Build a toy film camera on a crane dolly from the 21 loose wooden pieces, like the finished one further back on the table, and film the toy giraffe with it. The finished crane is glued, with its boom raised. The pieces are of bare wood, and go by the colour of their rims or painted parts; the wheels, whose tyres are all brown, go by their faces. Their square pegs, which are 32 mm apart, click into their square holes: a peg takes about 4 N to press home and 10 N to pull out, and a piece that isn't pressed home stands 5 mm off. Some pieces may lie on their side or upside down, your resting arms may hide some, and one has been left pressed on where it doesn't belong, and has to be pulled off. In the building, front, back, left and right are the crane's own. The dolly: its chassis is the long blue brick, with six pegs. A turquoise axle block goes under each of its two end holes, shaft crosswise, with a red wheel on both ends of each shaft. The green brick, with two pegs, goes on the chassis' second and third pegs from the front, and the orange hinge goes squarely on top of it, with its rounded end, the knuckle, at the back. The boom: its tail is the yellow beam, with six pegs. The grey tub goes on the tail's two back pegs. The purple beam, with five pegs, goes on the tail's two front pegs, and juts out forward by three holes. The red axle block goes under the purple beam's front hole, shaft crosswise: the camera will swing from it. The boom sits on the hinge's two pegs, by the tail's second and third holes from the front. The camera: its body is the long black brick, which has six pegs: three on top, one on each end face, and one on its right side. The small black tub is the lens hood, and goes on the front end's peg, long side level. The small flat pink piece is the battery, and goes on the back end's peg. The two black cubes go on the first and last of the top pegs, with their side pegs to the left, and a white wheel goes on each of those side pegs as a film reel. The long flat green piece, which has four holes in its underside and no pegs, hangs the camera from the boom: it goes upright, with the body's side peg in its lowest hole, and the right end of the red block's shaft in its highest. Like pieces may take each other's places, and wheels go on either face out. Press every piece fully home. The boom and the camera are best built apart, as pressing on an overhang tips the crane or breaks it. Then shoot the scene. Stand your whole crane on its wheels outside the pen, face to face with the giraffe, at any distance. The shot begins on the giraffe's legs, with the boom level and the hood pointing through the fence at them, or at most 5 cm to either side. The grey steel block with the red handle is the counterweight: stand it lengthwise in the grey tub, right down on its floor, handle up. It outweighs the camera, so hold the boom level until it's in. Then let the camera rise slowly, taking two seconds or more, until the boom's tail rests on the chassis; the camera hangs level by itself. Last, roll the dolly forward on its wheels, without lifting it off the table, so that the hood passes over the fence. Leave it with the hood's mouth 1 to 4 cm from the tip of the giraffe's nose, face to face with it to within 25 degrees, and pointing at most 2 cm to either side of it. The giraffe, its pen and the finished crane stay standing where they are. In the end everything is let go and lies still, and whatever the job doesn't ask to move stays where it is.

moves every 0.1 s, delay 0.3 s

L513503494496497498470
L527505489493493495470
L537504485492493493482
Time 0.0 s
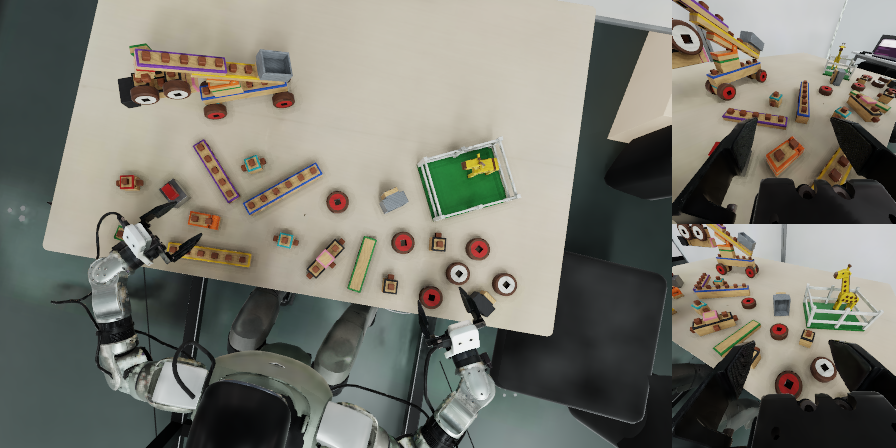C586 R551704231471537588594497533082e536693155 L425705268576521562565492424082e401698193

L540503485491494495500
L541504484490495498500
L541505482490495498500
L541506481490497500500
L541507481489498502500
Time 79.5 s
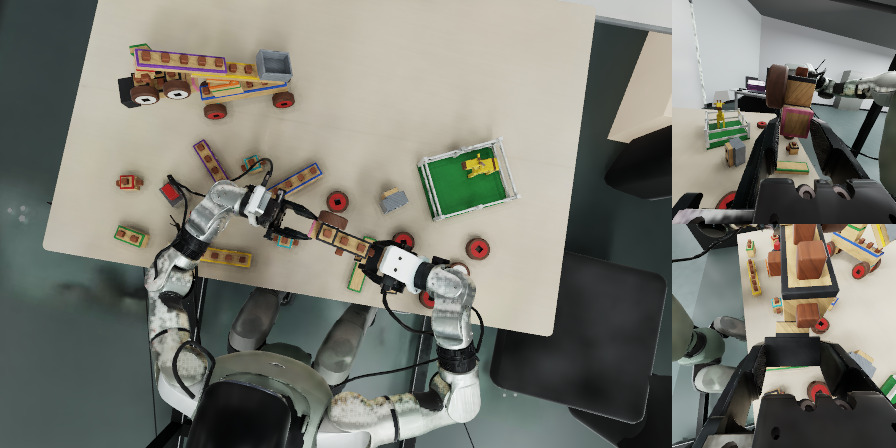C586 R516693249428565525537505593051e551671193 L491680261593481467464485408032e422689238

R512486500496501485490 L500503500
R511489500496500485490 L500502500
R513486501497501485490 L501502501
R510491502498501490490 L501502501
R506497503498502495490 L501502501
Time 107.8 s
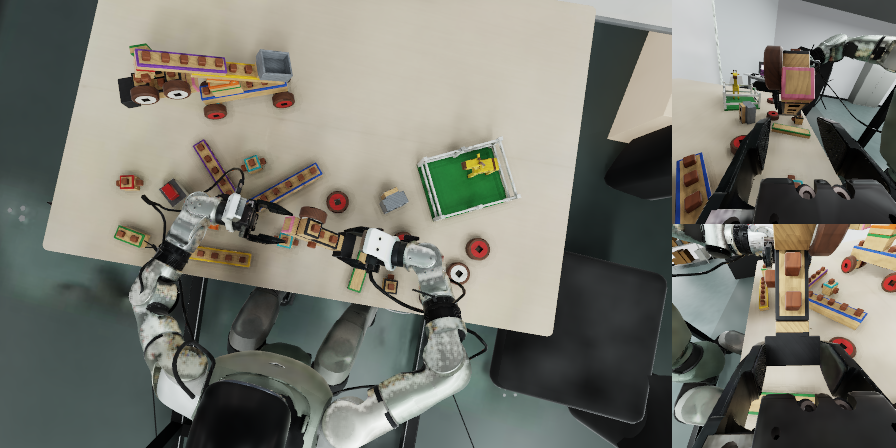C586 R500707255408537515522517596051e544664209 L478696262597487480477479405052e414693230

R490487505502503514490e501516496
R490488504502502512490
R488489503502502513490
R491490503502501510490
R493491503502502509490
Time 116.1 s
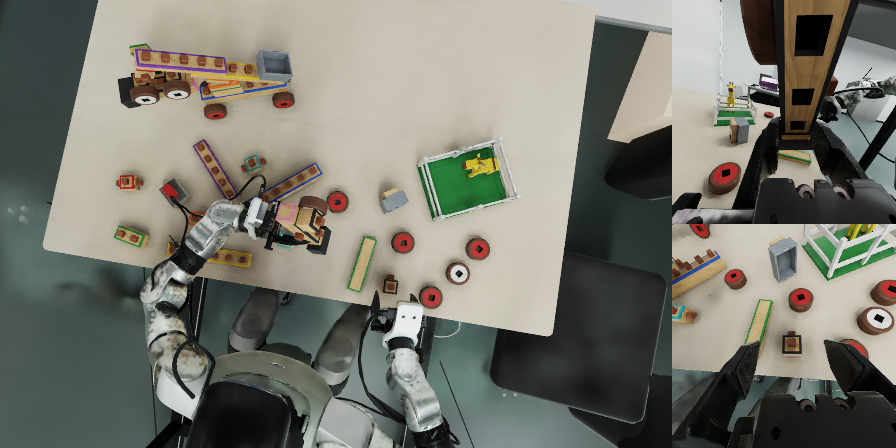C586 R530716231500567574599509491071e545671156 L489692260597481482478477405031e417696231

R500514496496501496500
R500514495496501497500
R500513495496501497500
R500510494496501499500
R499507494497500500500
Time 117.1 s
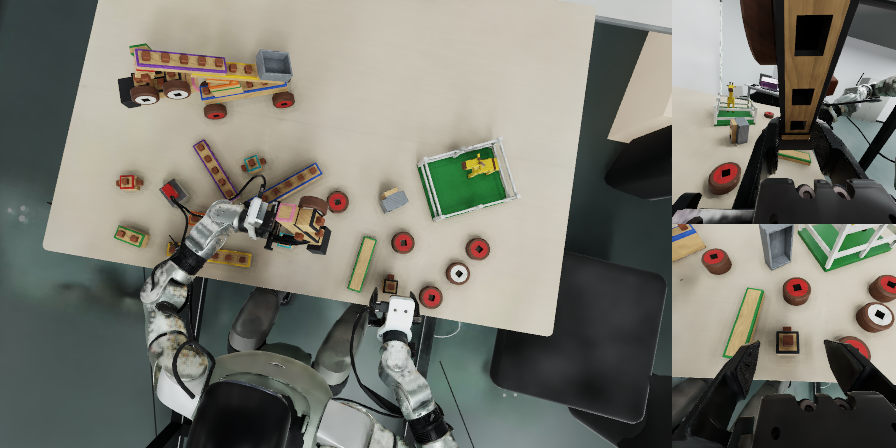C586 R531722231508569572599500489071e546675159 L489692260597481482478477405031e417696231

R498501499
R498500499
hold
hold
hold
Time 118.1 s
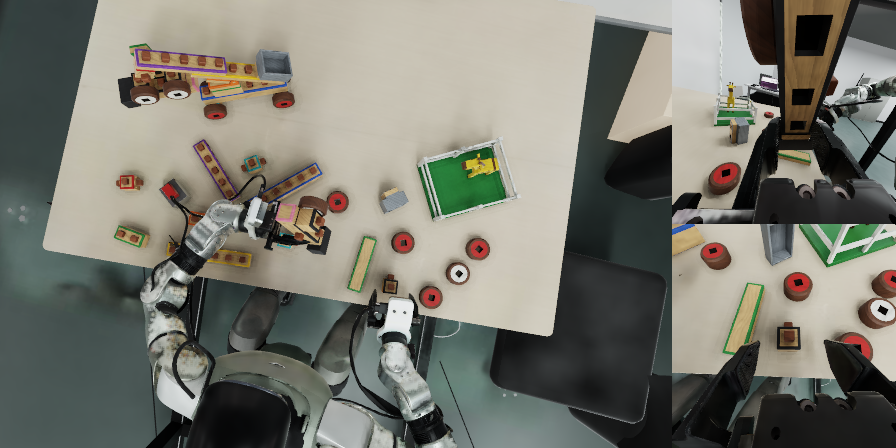C586 R530723231506570571600501490063e546676160 L489692260597481482478477405031e417696231

R503512502
R503509502
R503508503
R503507506
R503508505
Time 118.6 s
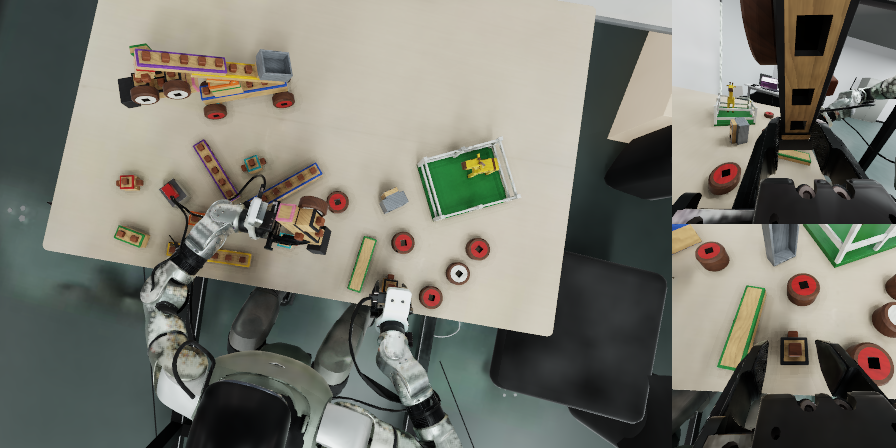C586 R530727235506570571599502490052e547681164 L489692260597481482478477405031e417696231

R503508505
R503507504
R503504502
R502502501
R502501501
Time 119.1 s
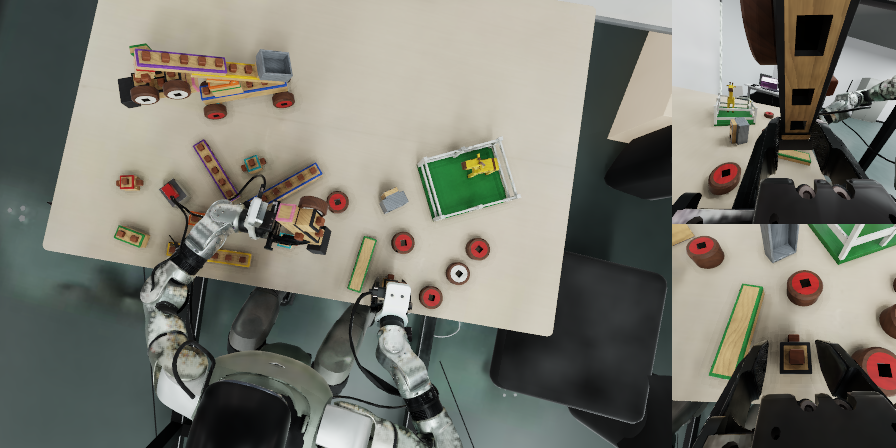C586 R530730237507570571599501489052e546684165 L489692260597481482478477405031e417696231

R502501501
hold
hold
hold
hold
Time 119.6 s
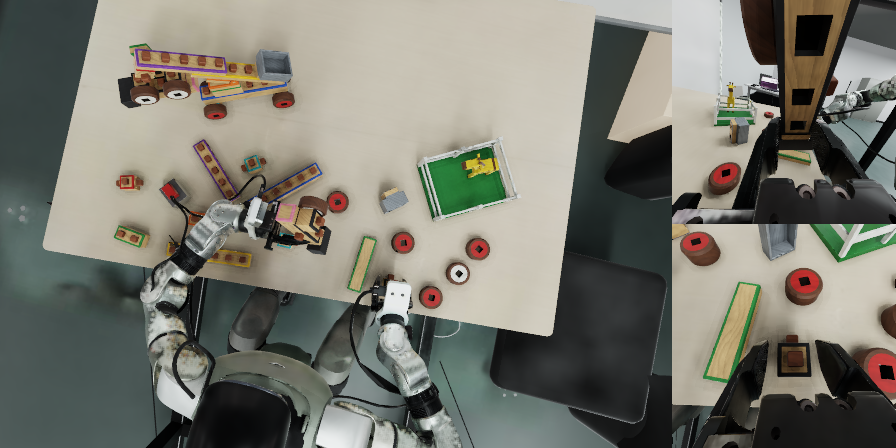C586 R531730237507571570599501489052e546684166 L489692260597481482478477405031e417696231

R500500500500500500460
R500500500500500500460
R500500500500500500462
R500500500500500500469
R500500500500500500469
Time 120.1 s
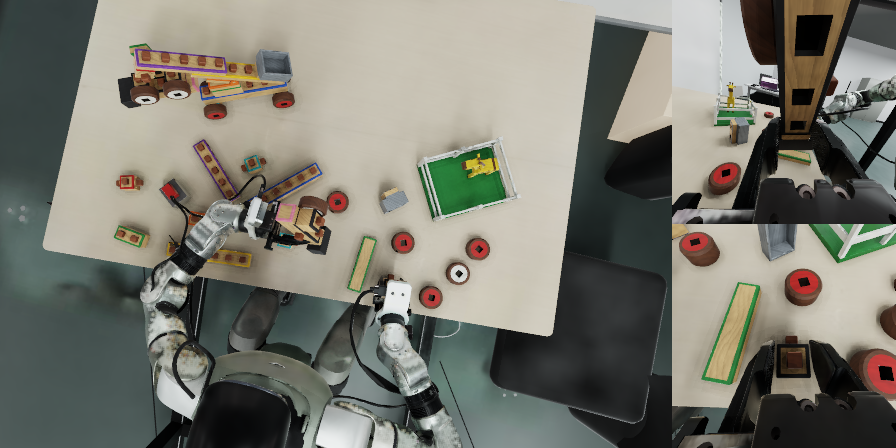C586 R531730237507571570599500489031e546684166 L489692260597481482478477405031e417696231

R500500500500500500469
R498487503501499503490 L499500505505495501490
R496475506501498505490 L499500511509489503490
R489469512501495512490 L499502514513485504490
R483472517501492518490 L499504513514485504490
R482476520501492522490 L499508510515485504490
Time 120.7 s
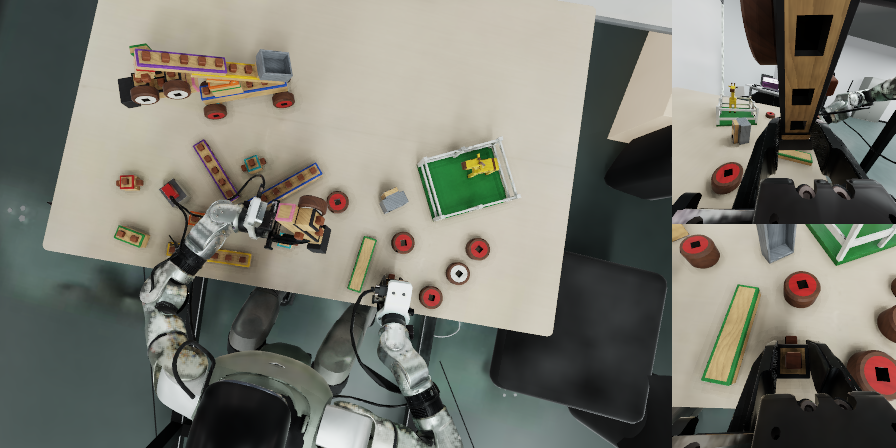C586 R531727238506570571599501490031e547683167 L488692262598483486483481403031e417696230

R484480520501492522490 L499511508515485504490
R484482520501492522490 L500513505515485504490
R485483520500492521490 L500513504515485504490
R485485519499492522490 L500514503515485504490
R484486518499492522490e499513522 L500515502515485504490
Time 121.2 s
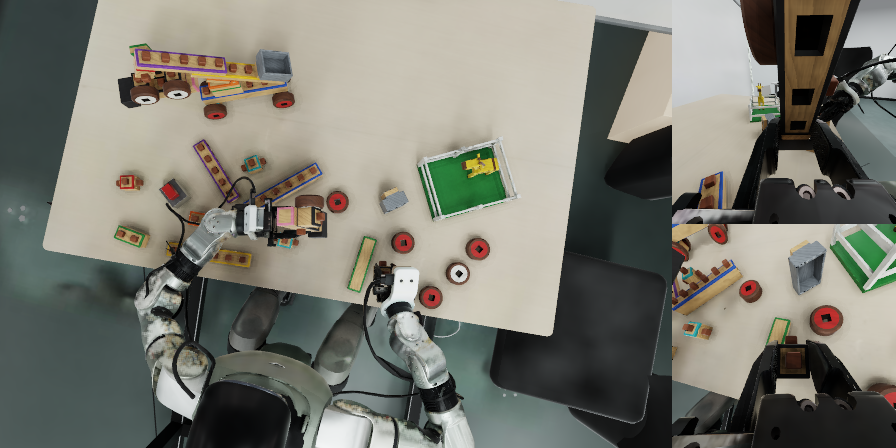C586 R524716247477565572596529504031e550679173 L488696266599491506506500400031e414698226

R485486518500492522490e497515523 L501516500514486504490
R485485518500491522490 L501516500514486504490
R487483519501491521490 L502510499510491502490
R486485519500491521490 L502505498506496501490
R487485519500492521490 L502502498
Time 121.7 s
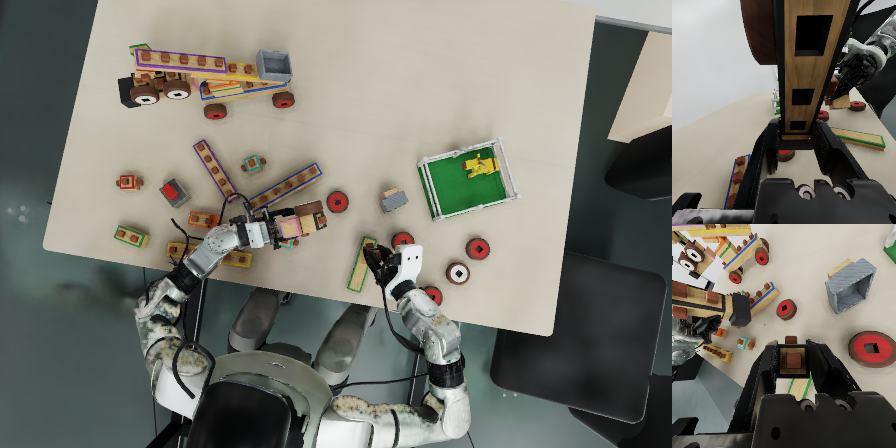C586 R516709257449552568580557517031e549683184 L487702268596493527528521406031e413701222

R487485520500492520490e488511531 L501503498
R487484520501492521490e486510532 L501503498
R487483520501492521490 L501503498
R490482519502493519490 L500503499
R488486516501493516490
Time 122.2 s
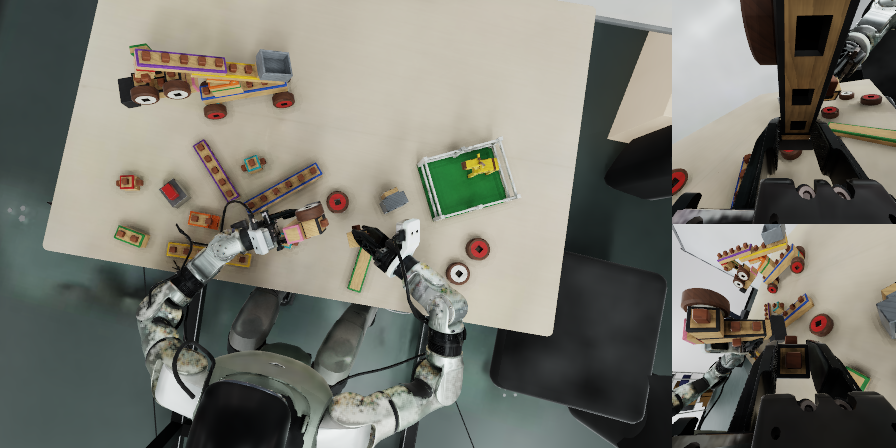C586 R508702265425531559555579527031e546686196 L487703267595492530531526409031e413702220

R490489512501494513490
R490492509501496510490
R490494506501497507490
R489493505502498506490
R490491504502498505490
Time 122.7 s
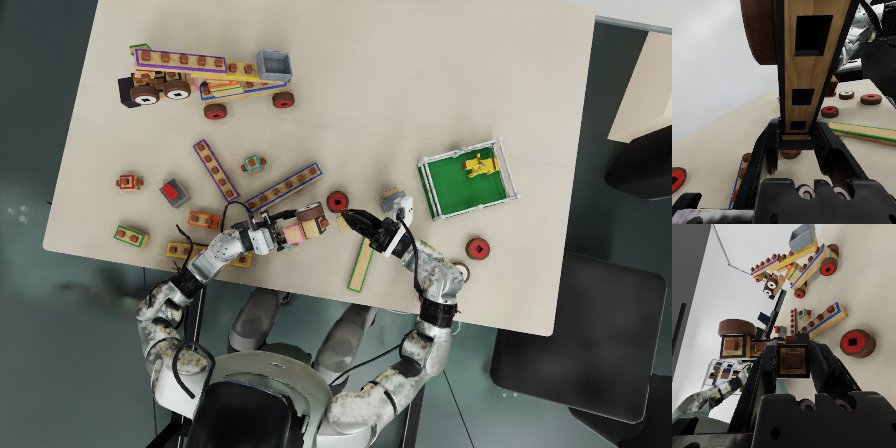C586 R503698271415513552533589532031e541686207 L487703267595492530531526409031e413702220

R490491504502498505490
R491491504503498504490
R491490504503498505490
R494491504503499503490
R496491503502499502490
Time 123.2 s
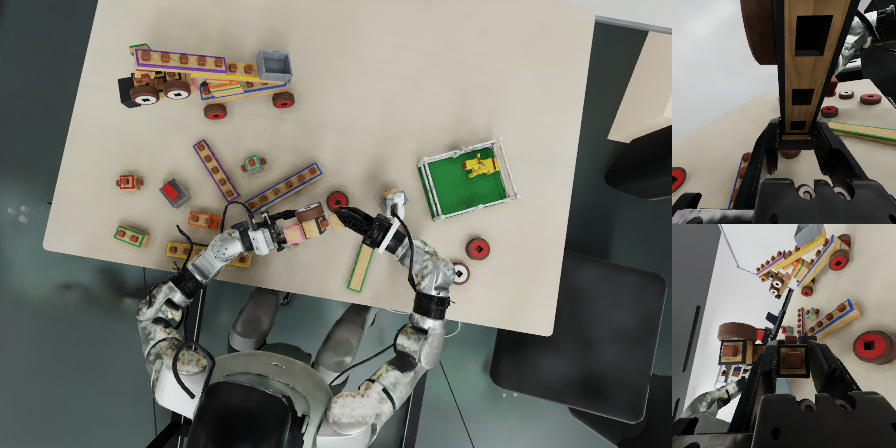C586 R499698272413508549526591532031e538687209 L487703267595492530531526409031e413702220

R498492503
R498492502
R498492502
R497492501
R498493501
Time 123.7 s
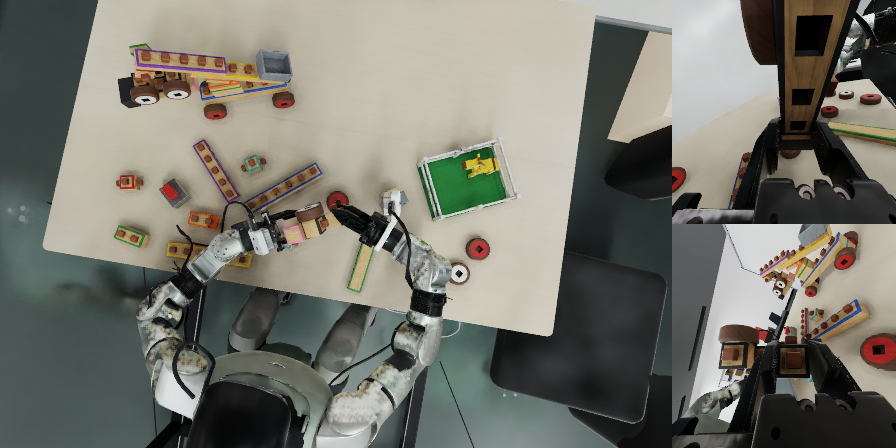C586 R498698273413506549524592532031e537687210 L487703267595492530531526409031e413702220

R498495501
R499496501
R499497500
hold
hold
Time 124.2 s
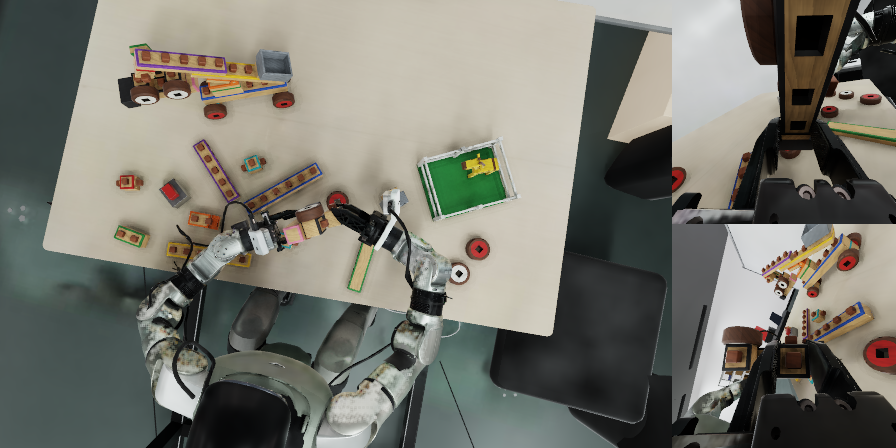C586 R498696273413505548524591534031e537687210 L487703267595492530531526409031e413702220

hold
hold
R498502501
R495504501
R493505502
R494504502
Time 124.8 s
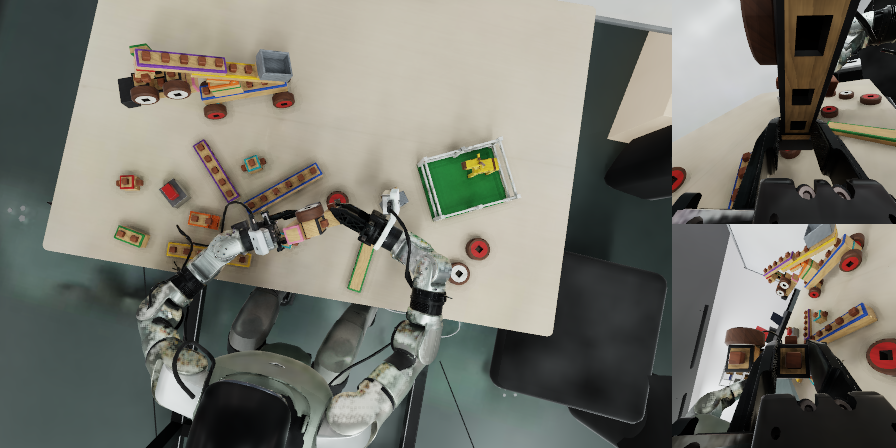C586 R498695273413504548523591534031e537687211 L487703267595492530531526409031e413702220

R495503501
R496503500
R495502499
R495501499
R497500500
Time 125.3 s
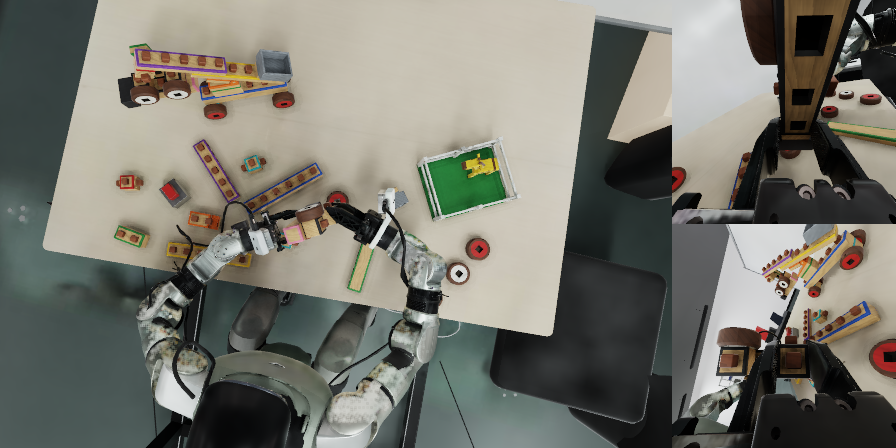C586 R495697274413505548523591534031e536688211 L487703267595492530531526409031e413702220

R498500500
hold
hold
R494503498 L501498499
R489505496499498500490 L502496499501501499490
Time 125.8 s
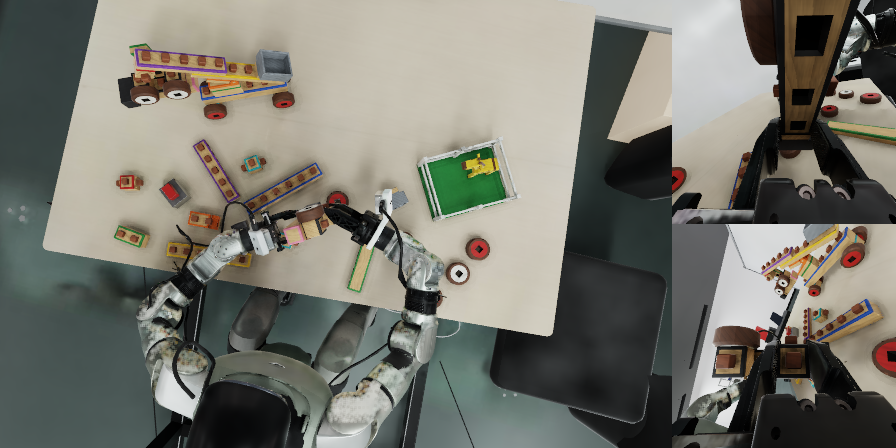C586 R494697274413504548523591534031e536689210 L487704267595493530531526409031e413702220

R485506493498497500490 L504492498501502498490
R483507491497495499490 L505489497502502497490
R484507490496495499490 L505488497502502496490
R487505492498495501490 L505488497503502496490
R487506492498494504490 L505488496502502496490
R488506492498494503490 L505489496502502497490
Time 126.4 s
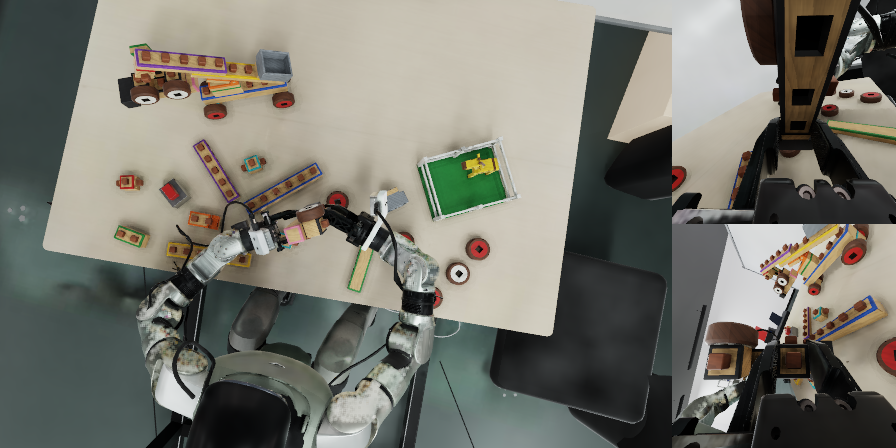C586 R492698273413505549525591534031e536691209 L487704267595493531531526409031e413702220

R489506493497495501490 L505490496502502497490
R492503494498496499490 L504490497502502497490
R494501496499497499490 L503492497502502497490
R495501497499498499490 L503494498501502498490
R497500498500498500490 L502495498
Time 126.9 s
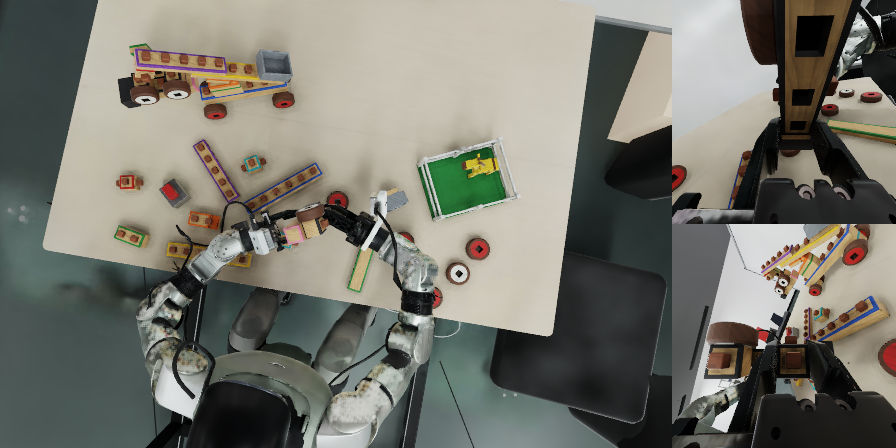C586 R492698273413503549523591534031e535691209 L487704267595494531531526409031e413702220

R500499500500499500490 L501497499500501499490
R502499501501500500490 L501499499
R502499501
hold
hold
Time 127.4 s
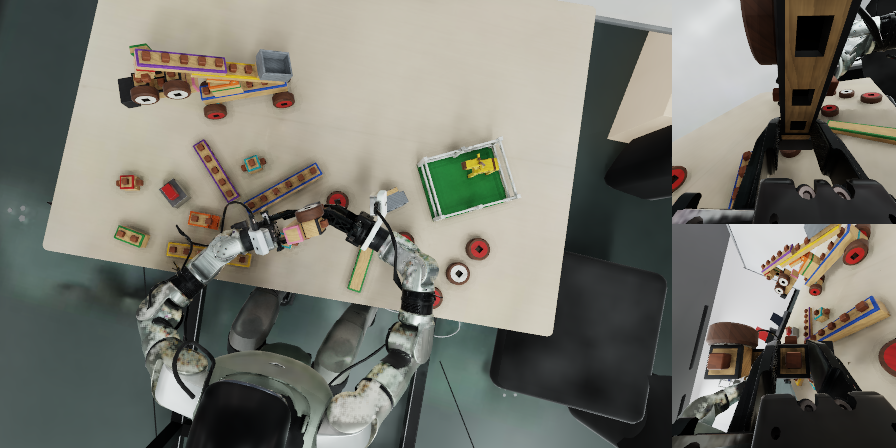C586 R492698273413504549523591534031e535691210 L487704267595493530531526409031e413702220

hold
hold
R500500500500500499521
R500500500500500499521
R500500500500500499518
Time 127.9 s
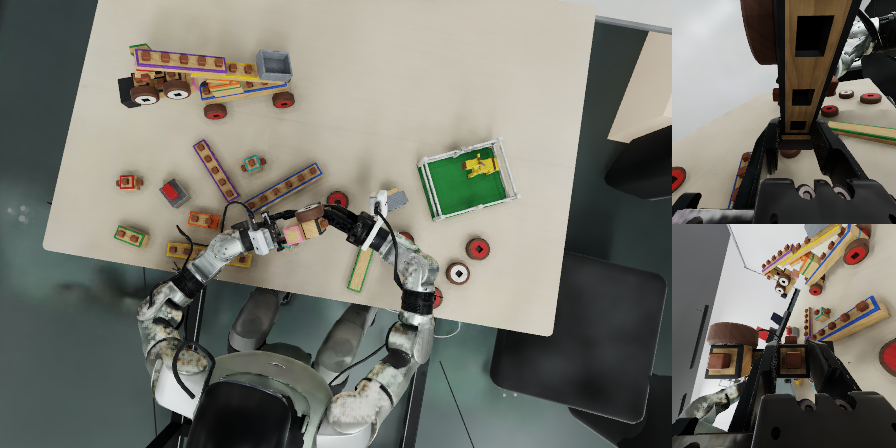C586 R492698273413503548523591535031e535690210 L487704267595492530531526409031e413702220

L499498502
L499498502
L499499502
L500499501
R513501493500501499500
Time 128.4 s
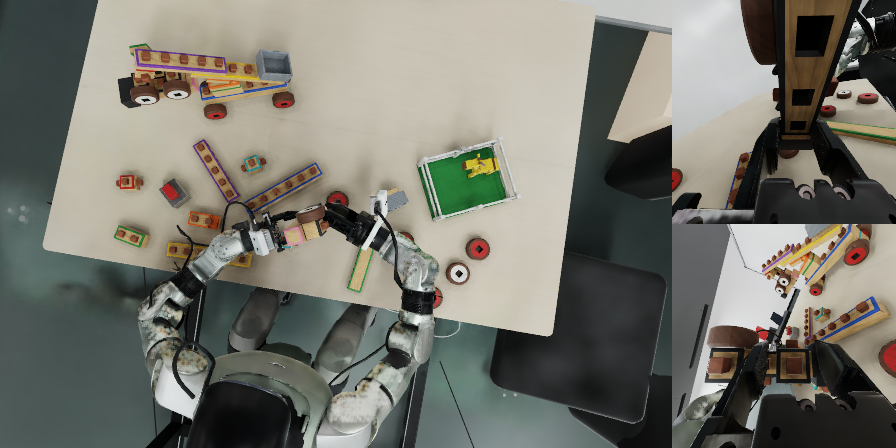C586 R492698273413504548523591535050e536690209 L488704267595493529530526408031e413702220

R525501486499502498500
R534503482499505495500
R533504481498506492500
R529504484499507491500
R529505484498507490500
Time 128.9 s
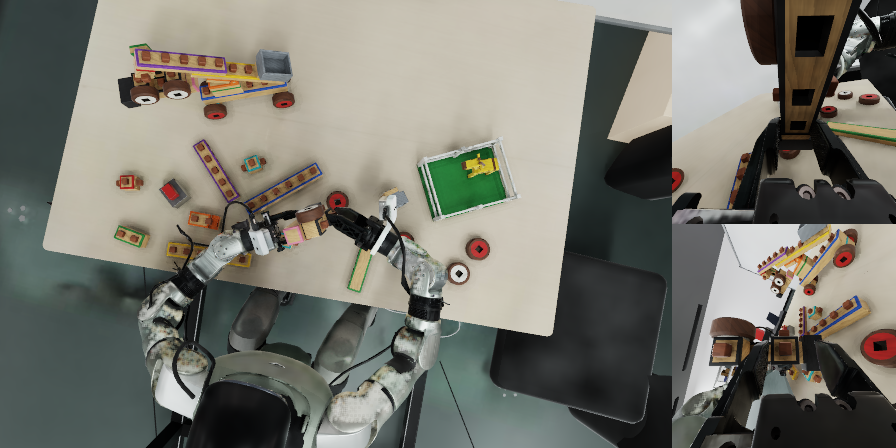C586 R500700270415509551529590532050e539689205 L488704267595492529530526408031e413702220

R531506484498508488500
R527505487498507489500
R527505487498507489500e506498482
R530508486497508487500e505498481
R528508488497507488500
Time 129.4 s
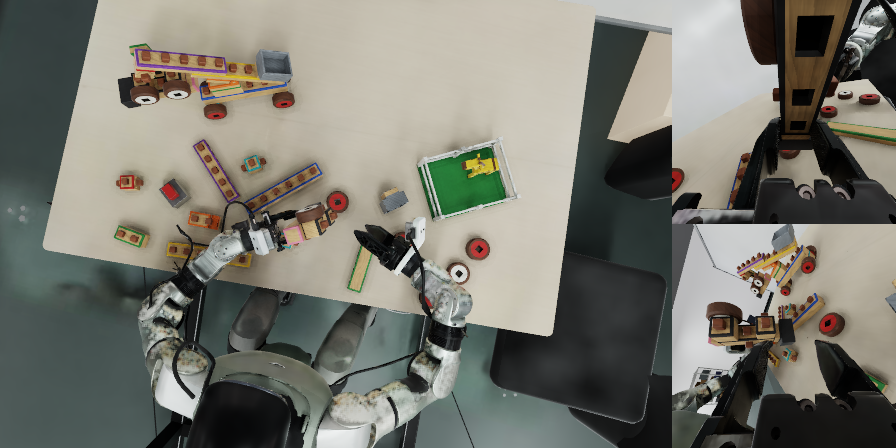C586 R514703262424526560548584525050e546687195 L488704267595492529530526408031e413702220

R530508488496507486500
R532510485495507484500
R528510487496507486500
R528509487496506486500
R533510486496506484500
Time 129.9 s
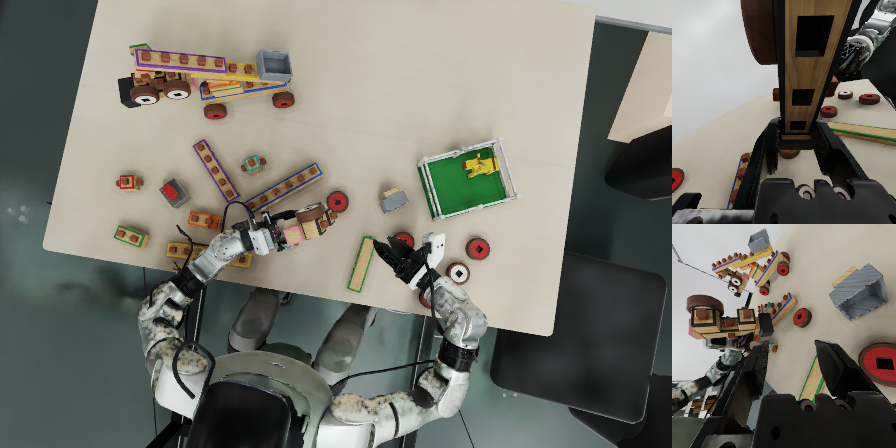C586 R525707256436543564565574515050e548685188 L488704267595492529530526408031e413702220

R529508489496506486500
R529509488496505486500
R533510486495506483500
R529509487496505486500
R529508488496504485500
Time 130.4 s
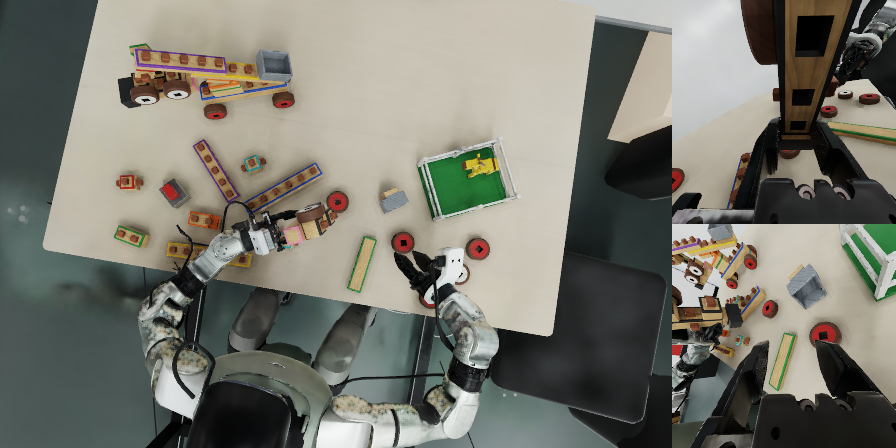C586 R536710251450558565579561507050e550680181 L488704267595492529530526408031e413702220

R535510486495504483500
R530508488495504485500
R530509487495503485500
R534511485494503482500
R530509487495503485500
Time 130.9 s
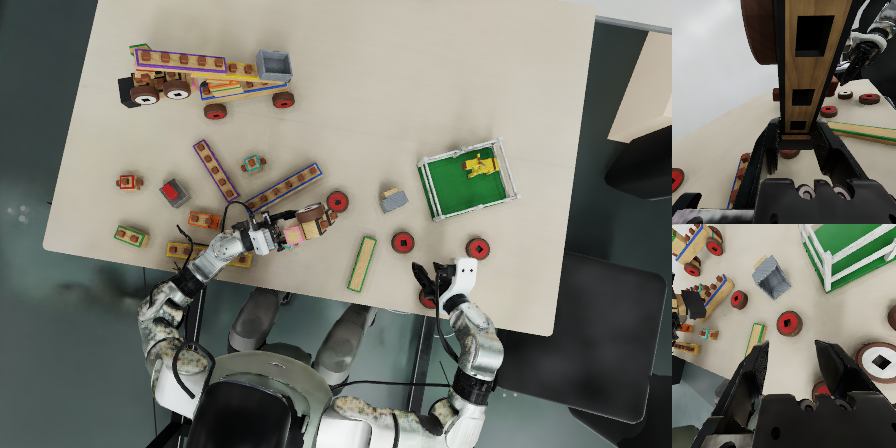C586 R548715245469572562591541498050e551676178 L488704267595492529530526408031e413702220

R527508488495502486500
R527509487495502487500
R529510486494501486500
R522507490496501490500
R520507492496501491500
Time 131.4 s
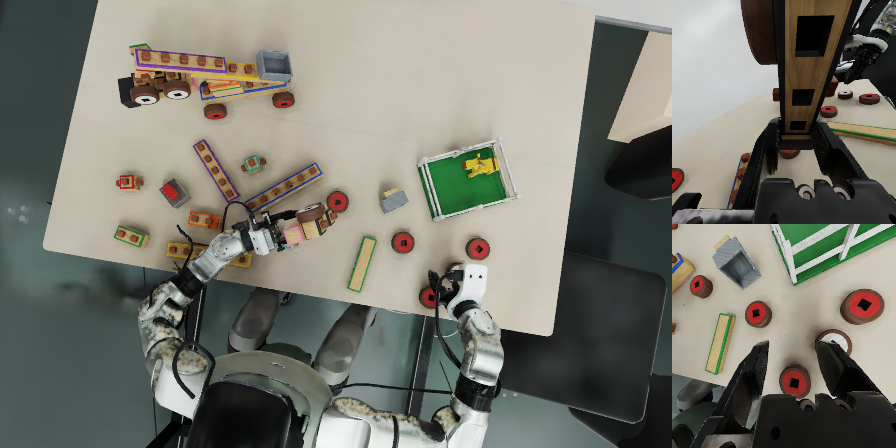C586 R558718241485581557597522494050e551673176 L488704267595492529530526408031e413702220

R519508493497502492500
R519509492496502492500
R517507493497502493500
R516507493497502494500
R515506494498502494500
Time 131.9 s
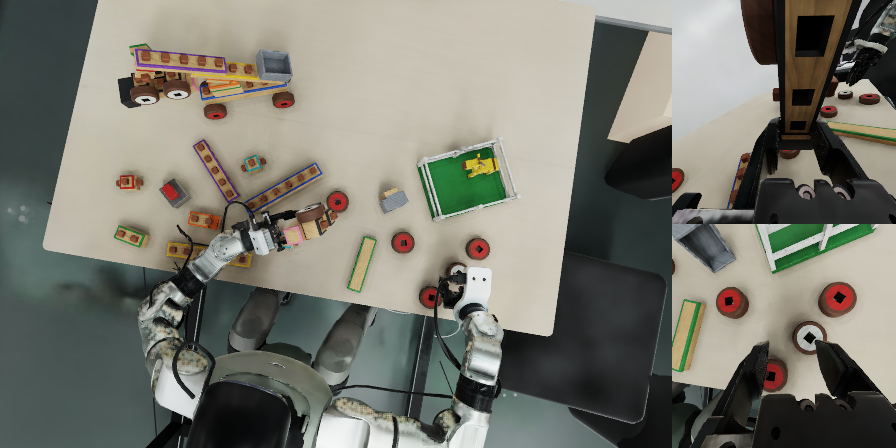C586 R564721239494584554599510495050e551672176 L488704267595492529530526408031e413702220

R515506494497502494500
R514506494497502495500
R512505494498502496500
R509504495498502497500
R507503496
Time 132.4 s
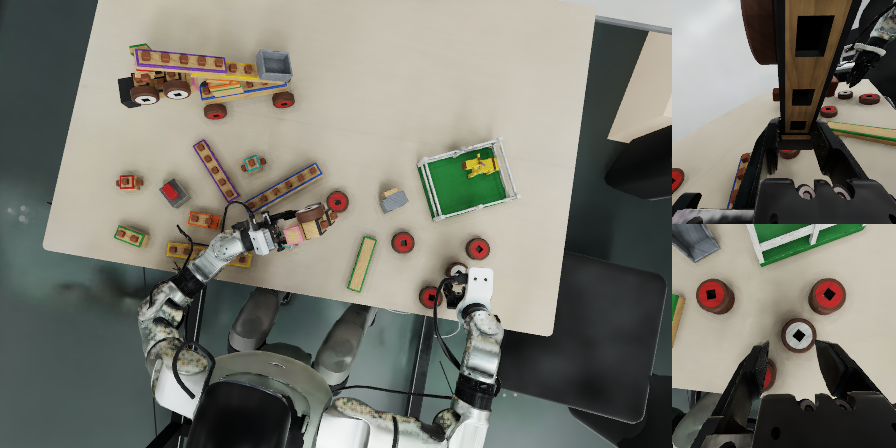C586 R567723238499586552600504495050e551672176 L488704267595492529530526408031e413702220

R507502496
R507503494
R507503495
R506502496
R504500499
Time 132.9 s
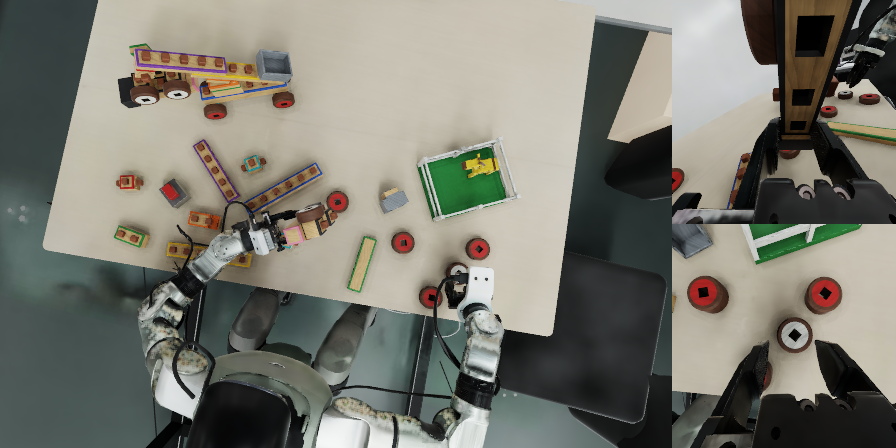C586 R568724237501586551600502495050e551672176 L488704267595492529530526408031e413702220

hold
hold
hold
hold
R500507504501500500521
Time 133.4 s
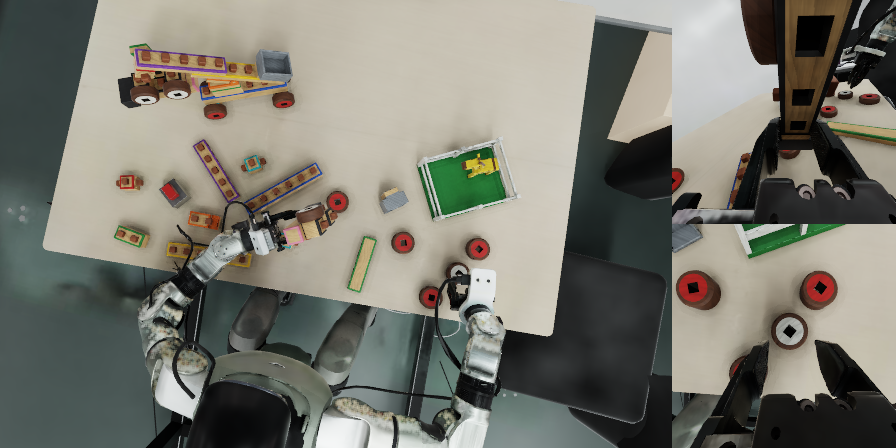C586 R569724236503587550600501493050e551673176 L488704267595492529530526408031e413702220

R500513507501500500521
R501517508500500500511
R502516505
R502511501
R501510500
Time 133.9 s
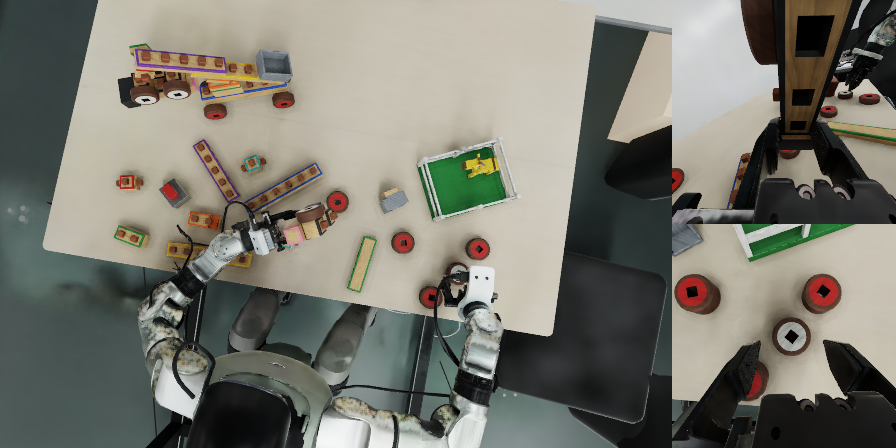C586 R569727239502586552600502493070e551675178 L488704267595492529530526408031e413702220

R500508502
R499509504
R500509503
R500509503
R500507502
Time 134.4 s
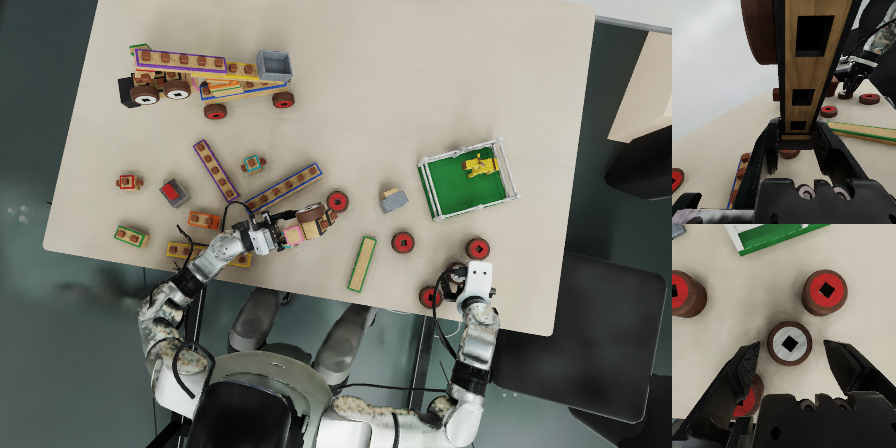C586 R570731241503586551600501492070e551678180 L488704267595492529530526408031e413702220

R499505501
R499503500
R498501500
hold
hold
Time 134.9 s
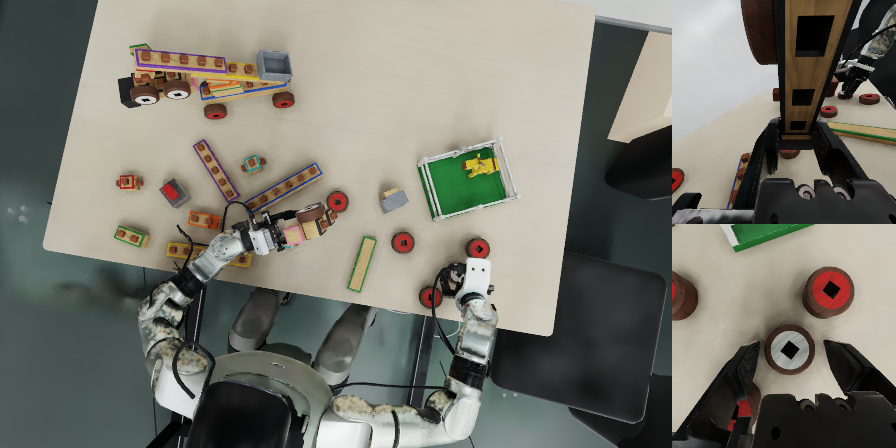C586 R570733242503586551600501492070e550679182 L488704267595492529530526408031e413702220

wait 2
R499501500500499501460
R499501500500499501460
R500500500500500500460
R501500500500500499460
R501500500500500499460
R501500500500500500460
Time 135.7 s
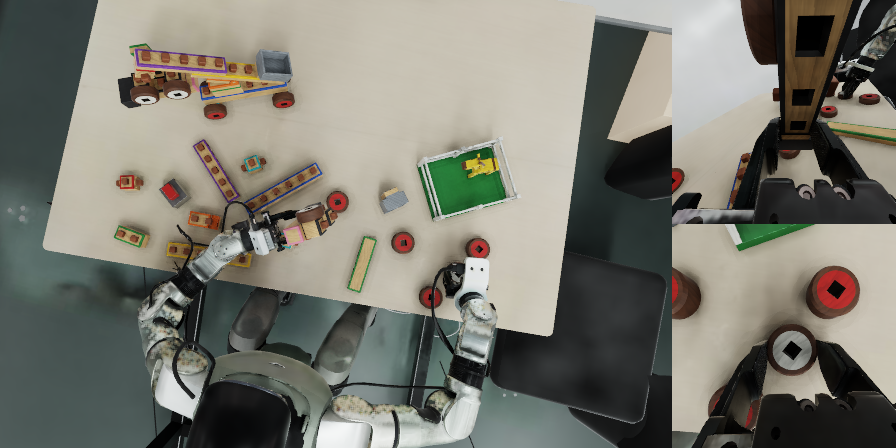C586 R569734242502586551600502494051e550680182 L488704267595492529530526408031e413702220

L503500497506501506490
L506501495513502510490
L509502492517503514490
L510504491518503514490
R496487501500498501490 L509504491518503515490
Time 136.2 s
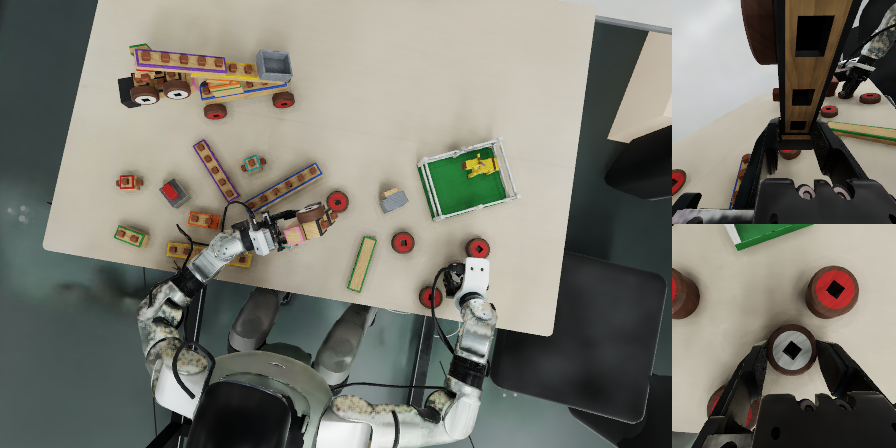C586 R570734242502586551600501493051e550679182 L488703267596495528528533410031e413701221

R491475503500497502490 L509503491518503515490
R478470507501492505490 L508504492516502514490
R466472512502488509490 L508504493515502512490
R466480510501488509490 L506504495512501510490
R465482510501487509490 L505503496512501510490
